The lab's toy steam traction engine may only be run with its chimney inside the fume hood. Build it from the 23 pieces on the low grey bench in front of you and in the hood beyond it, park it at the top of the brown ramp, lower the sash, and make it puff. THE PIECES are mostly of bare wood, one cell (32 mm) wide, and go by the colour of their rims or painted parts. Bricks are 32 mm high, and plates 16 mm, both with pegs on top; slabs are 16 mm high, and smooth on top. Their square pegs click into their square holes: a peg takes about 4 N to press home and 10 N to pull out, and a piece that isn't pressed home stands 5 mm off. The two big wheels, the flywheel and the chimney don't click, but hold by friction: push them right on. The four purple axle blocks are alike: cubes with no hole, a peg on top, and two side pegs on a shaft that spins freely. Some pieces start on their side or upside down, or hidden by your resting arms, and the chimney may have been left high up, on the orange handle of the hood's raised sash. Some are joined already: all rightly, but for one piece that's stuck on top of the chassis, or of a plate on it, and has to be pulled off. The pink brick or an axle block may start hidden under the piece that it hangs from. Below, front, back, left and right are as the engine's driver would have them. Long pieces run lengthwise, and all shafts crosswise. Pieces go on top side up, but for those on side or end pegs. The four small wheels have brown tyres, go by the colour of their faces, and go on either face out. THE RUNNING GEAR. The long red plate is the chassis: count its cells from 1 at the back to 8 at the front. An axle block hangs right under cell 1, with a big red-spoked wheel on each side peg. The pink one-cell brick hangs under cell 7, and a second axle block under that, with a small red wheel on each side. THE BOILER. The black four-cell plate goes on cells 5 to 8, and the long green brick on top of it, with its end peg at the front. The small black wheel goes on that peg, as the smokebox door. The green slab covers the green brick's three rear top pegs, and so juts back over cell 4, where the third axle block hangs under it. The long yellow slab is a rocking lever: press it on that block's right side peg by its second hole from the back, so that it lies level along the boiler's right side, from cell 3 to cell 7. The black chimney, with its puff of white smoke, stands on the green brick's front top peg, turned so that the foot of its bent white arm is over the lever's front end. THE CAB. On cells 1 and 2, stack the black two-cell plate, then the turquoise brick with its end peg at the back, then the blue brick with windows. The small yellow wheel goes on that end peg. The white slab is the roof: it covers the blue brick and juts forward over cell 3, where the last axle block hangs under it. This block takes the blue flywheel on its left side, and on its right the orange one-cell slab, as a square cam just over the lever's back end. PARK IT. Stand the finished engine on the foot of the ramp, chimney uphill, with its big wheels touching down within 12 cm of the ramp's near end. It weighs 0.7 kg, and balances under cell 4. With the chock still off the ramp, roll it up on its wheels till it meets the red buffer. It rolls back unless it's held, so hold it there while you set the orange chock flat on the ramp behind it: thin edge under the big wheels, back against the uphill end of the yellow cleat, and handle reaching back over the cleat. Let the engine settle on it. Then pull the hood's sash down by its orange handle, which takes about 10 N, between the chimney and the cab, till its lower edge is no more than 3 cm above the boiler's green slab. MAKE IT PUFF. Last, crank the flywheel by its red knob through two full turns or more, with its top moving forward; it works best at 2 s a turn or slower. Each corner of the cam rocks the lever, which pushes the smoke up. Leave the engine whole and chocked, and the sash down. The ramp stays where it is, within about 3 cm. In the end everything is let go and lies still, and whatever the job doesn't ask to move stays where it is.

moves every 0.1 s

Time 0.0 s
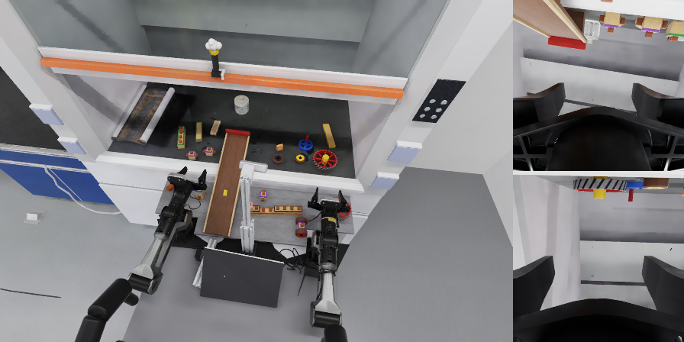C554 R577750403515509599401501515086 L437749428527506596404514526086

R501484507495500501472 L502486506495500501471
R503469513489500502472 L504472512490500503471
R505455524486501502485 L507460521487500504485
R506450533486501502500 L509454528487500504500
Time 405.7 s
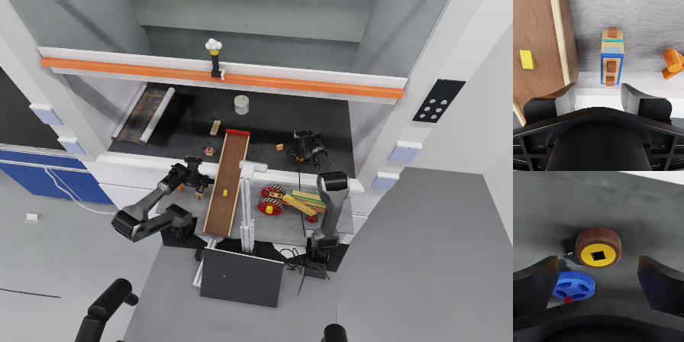C554 R556766460496592540400498495077 L440766420511591540401505514057

L485527500497498507500
L489523501498500507500
L492516504499501506500
L494515506500501505500
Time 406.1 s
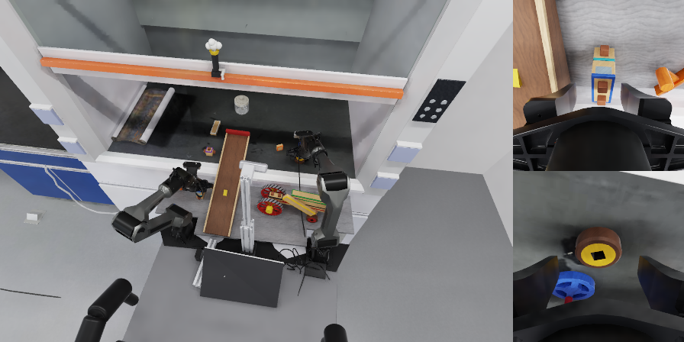C554 R556766460496591540400498495077 L438771418508592537401504511057

L495514508501502505500
L495515509501502505500
L495515509500502505500
L495515509500502505500
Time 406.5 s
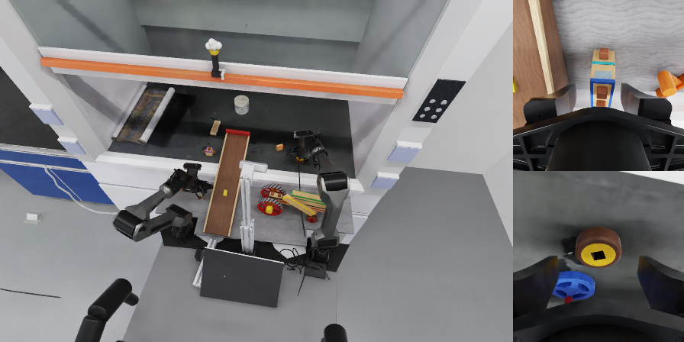C554 R556766460496591540400498495077 L437774419508592538401504511057

L496515508500502505500
L496515507499503505500
L496512507499503505500
L496509507500503505500
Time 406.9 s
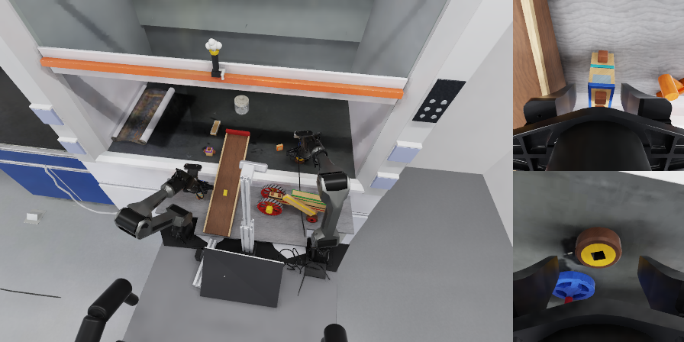C554 R556766460496591540400498495077 L437777419507592537401503510057

L496507506500503505500
L496507505500503505500
L496507505500503505500
L496507505500503505500
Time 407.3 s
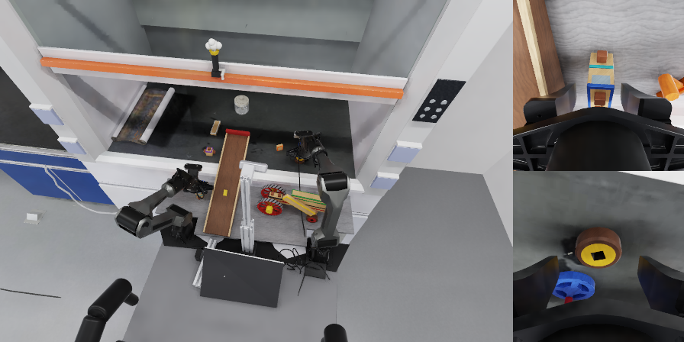C554 R556766460496592540400498495077 L437778420506593537401502511057

L497505504500502504500
L498503502
hold
hold
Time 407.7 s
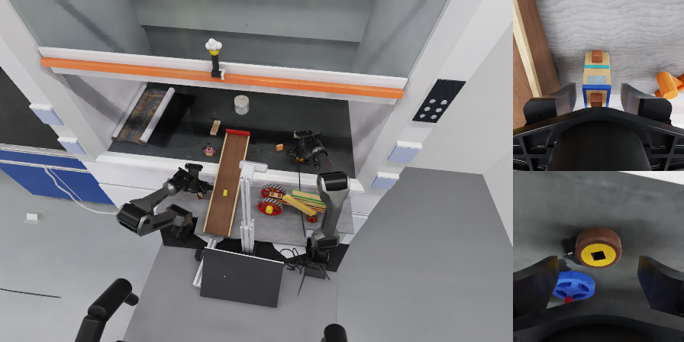C554 R556766460496592540400498495077 L436779421504593537401499512057

hold
hold
R500505502 L500505502
R499511504 L500510504
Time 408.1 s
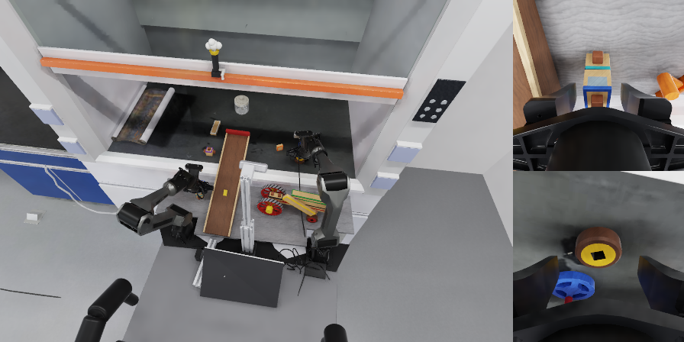C554 R556767460496591541400498495077 L436780421504593537401499513057

R499515505 L500513505
R499517506 L500513506
R500515505 L500511505
R500513505 L500509505
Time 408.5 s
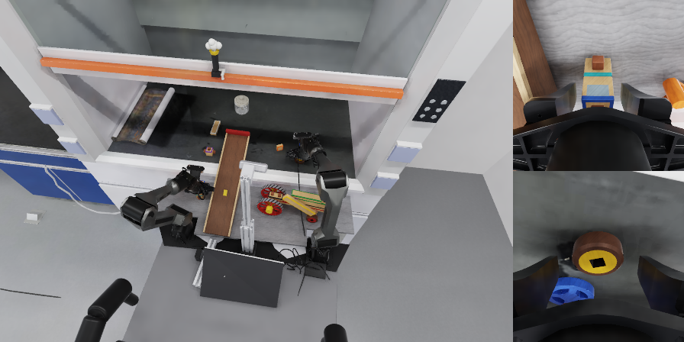C554 R556771461496591541400498495077 L437784422504593537401499513057

R500512504 L500507505
R501511504 L500507504
R501509503 L500505503
R501508502 L500504503
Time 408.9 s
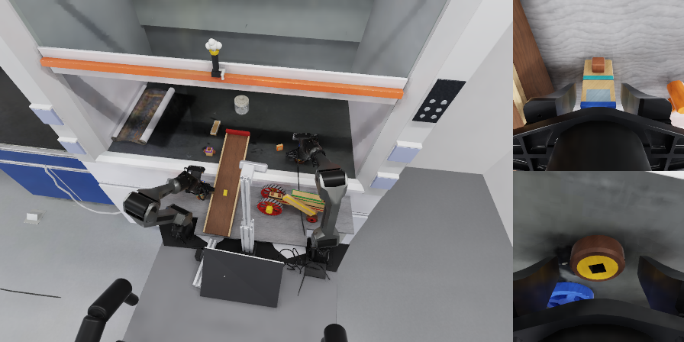C554 R556773463496591541400498495077 L437786424504593537401499514057

R501508502 L499504502
R501506502499500500460 L499502502500499499460
R501505501499500500460 L499501501500499499460
R501504501499500500474 L499500500500499500473
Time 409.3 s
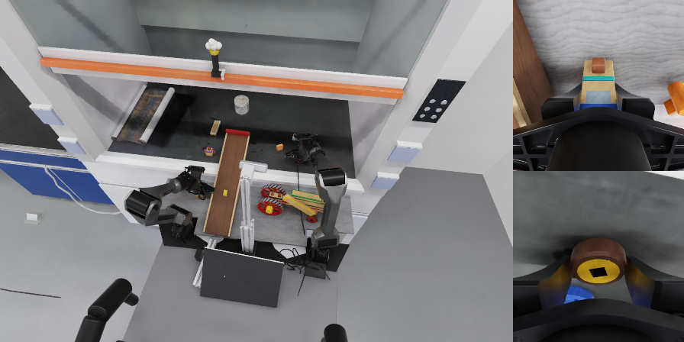C554 R556774463496591541400498495051 L437787424504593537401499513031

R501503501499500500486 L500500500500499500484
R501503501499500500486 L500500500500499499484
R501503501499500500486 L499500500500499500484
R501502501
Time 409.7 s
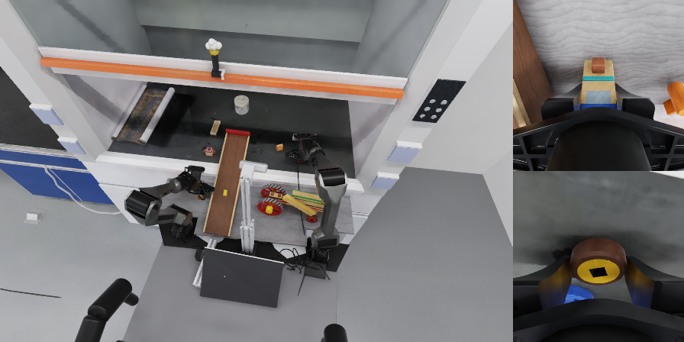C554 R556774463496591541400498494051 L437787424503593537401499513031

R501502500
R501502499
R501502499
R501502499
R501502499
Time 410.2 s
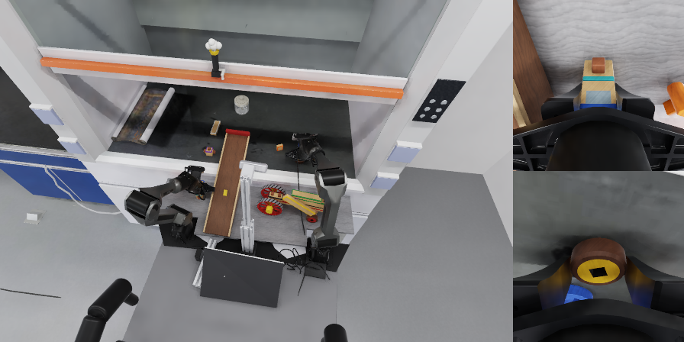C554 R556774463496591541400498494051 L437787424503593537401499512031

R501502499
R501502499
R501502499
R501502499
hold
R500502499
R500501499
L500488501
L500476501501499499490
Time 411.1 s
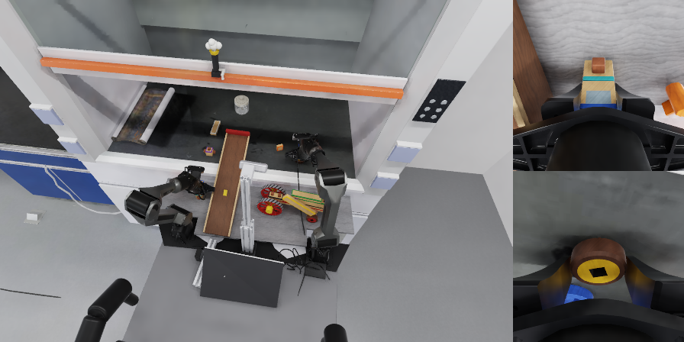C554 R556774463496591541400498494051 L436786424502593536401498512031

L499464504504497496490
L499455508508494492490
L499459508509494492490
L498458509512493490490
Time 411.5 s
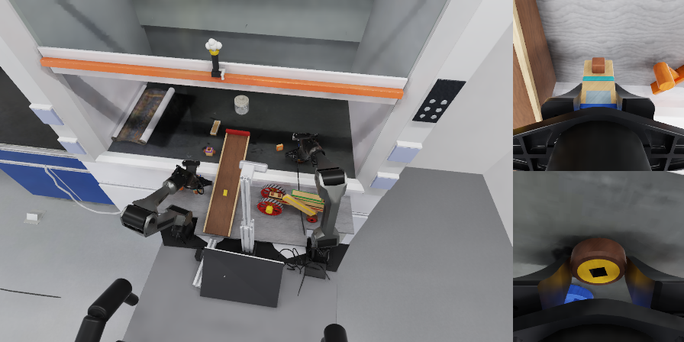C554 R556774463496591541400498494051 L435775425505590542400503505031

L497455510514491489490
L499463509512493490490
L501463512514493489490
L502461516516491488490
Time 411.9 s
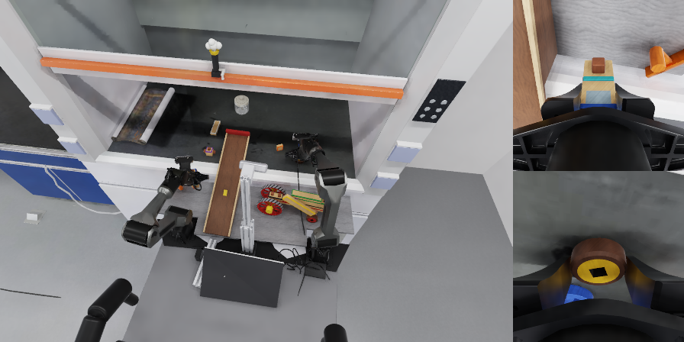C554 R556774463496591541400498494051 L433766427508585553401512496031

L504458522518489485490
L507457528519488482490
L510458532519487480490
L512458535519487479490
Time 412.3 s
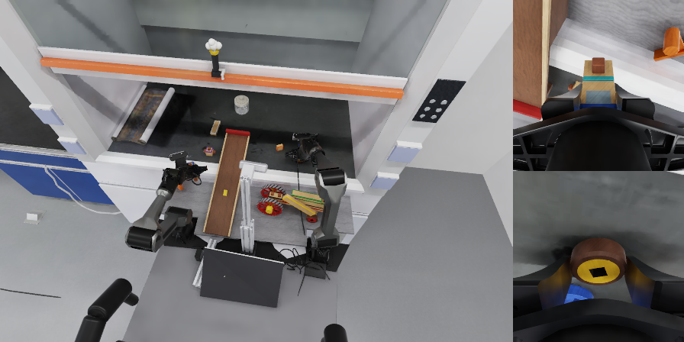C554 R556774463496591541400498494051 L433758433512575565405528485031

L512456535519487478490
L511455535520488478490
L510455534519488478490
L509454534519488477490
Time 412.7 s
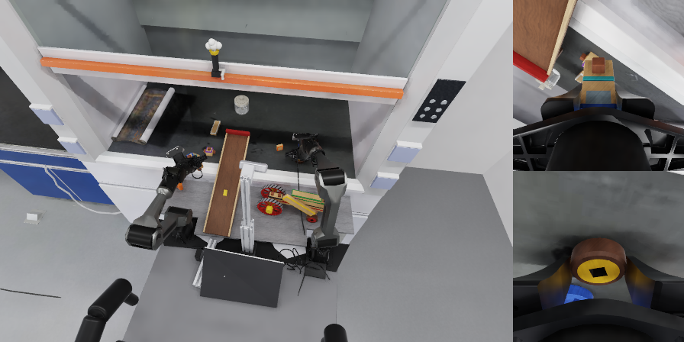C554 R556774463496591541400498494051 L436750441515563577416549477031

R500488500501500500490 L508452533519489477490
R499475501501499500490 L507450532519490477490
R494470505506493497490 L506448530520490477490
R489464511513488495490 L504447529520490476490
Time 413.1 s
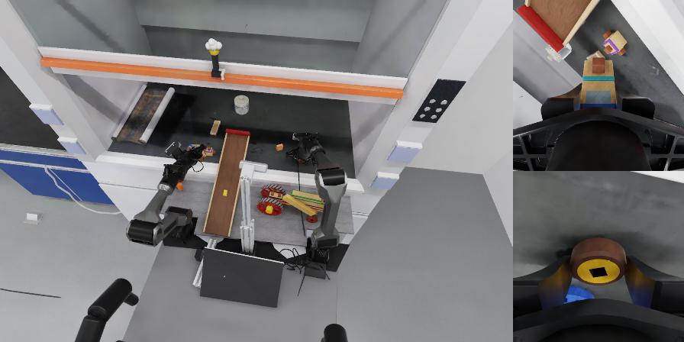C554 R556773462497593537400499493051 L438742449518550585432568474031

R483465516519483493490 L502446527521490476490
R479465519522480492490 L501444526521491476490
R476469518523479492490 L500442524521491475490
R475469517523479492490 L498441523521491475490
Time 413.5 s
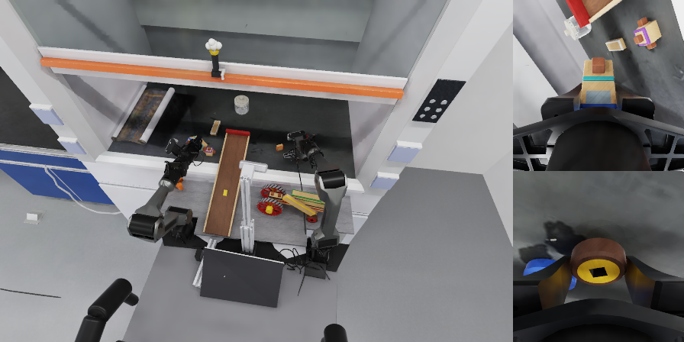C554 R551770465495587549404509475051 L439735456519537591452584476031

R473468516524479492490 L496440521522492475490
R471465515525479492490 L495440519522492475490
R469464514525479493490 L494439516523493475490
R468462512526479493490 L494438514523494476490
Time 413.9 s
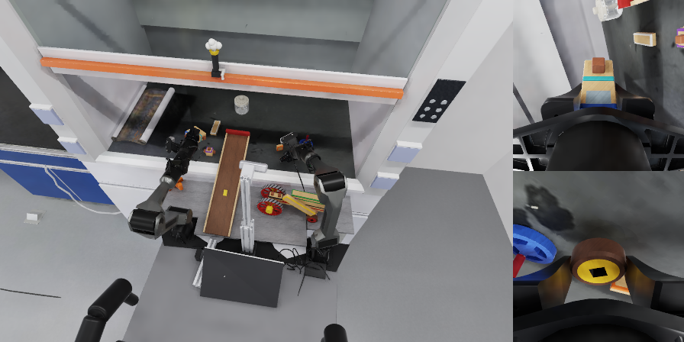C554 R545768466491579560412522458051 L438726461517521596478596483031

R466461510526478494490 L493437512524495477490
R465459508526478494490 L492436510524495477490
R463458506526478495490 L491436507524496477490
R462457504526478496490 L490435505524496477490
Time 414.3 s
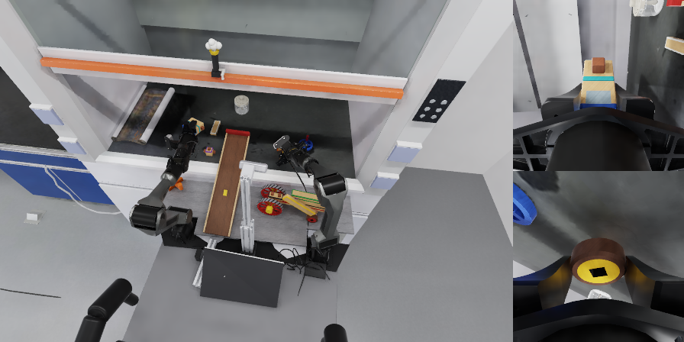C554 R537765466483570570425536445051 L437717466514505599501600494031

R460456501526478496490 L490436503525497476490
R459455498527478497490 L490437501525497476490
R458454495527478498490 L503450501521501478490
R457453492527478498490 L516463501517506480490
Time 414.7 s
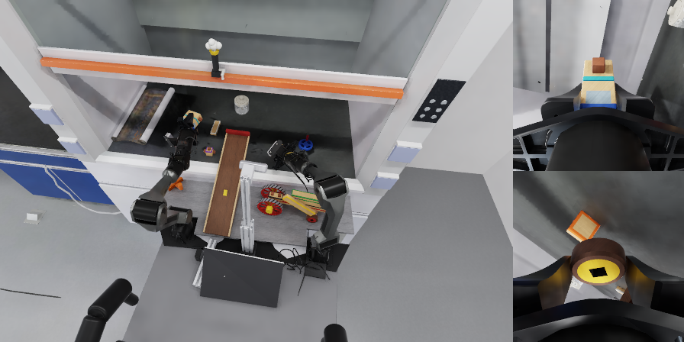C554 R528762464472559575440551438051 L437710469512491599524597506031

R460454491525480500490 L527479499512508487490
R464455491524482501490 L531489497508509494490
R466457491522484502490 L531496496505509499490
R473460494519488503490 L520489495506506499490
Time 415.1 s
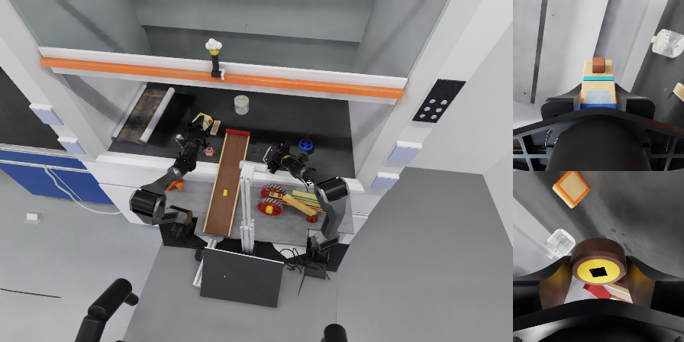C554 R521759460461551577453561436051 L447716470522494597529596499031

R473459492519488504490 L521490494506506499490
R471458490519487505490 L526492492506507500490
R469457487520485505490 L531497491505508501490
R473459490518488505490 L521490493507506500490
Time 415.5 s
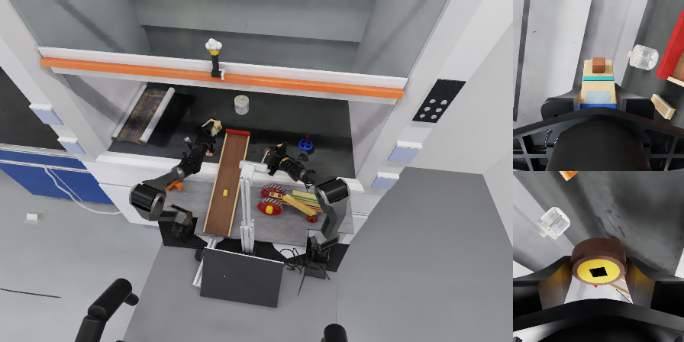C554 R516756457454545577461568437051 L457724468532502595525596490031

R473459487519487505490 L520490492507505500490
R472458485519487505490 L523491490506507500490
R470457482520486506490 L529495488505508501490
R474458486518488506490 L520489491507506500490
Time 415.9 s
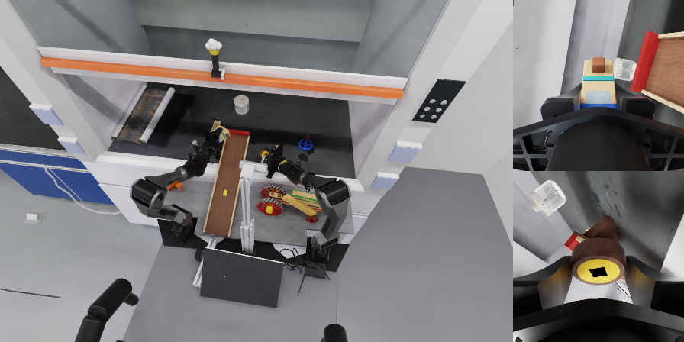C554 R511754453446538575469574440051 L466731465541509591519597482031

R475459484518488506490 L520491490506506500490
R473458480519487507490 L522493488506507500490
R472457477520485507490 L528497485505509501490
R476459482518488508490 L520490490506506499490
